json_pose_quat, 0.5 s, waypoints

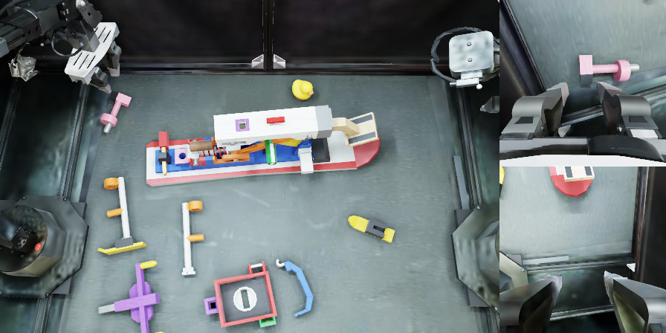R 207 -332 286, 19 9 -98, 98 -2 19, 39. L 356 349 65, -14 3 -99, -96 23 14, 35. Camera -127 -7 849, 35 5 -94, 3 -100 -4
{"right": {"position": [0.207, -0.332, 0.286], "rotation": [0.034, 0.706, 0.700, 0.102], "gripper": 0.039}, "left": {"position": [0.356, 0.349, 0.065], "rotation": [0.044, 0.617, -0.784, -0.055], "gripper": 0.035}}

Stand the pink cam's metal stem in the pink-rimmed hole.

{"left": {"position": [0.352, 0.355, 0.060], "rotation": [0.047, 0.619, -0.782, -0.061], "gripper": 0.036}}
